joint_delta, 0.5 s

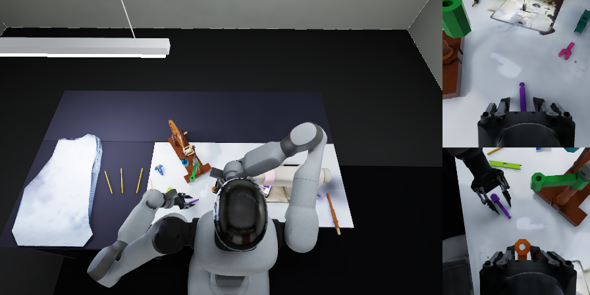R joints 44 81 -97 118 118 -30 19, 297 89 155, 8 31 -95, 97 -23 0, 27. L joints 105 -39 -35 -113 -6 19 50, 278 221 11, 24 -56 -79, -92 -39 0, 43. Camera -170 42 1427, 50 1 -87, 1 -100 0

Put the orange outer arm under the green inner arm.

R500500500500500500500473 L530537447444491570521501
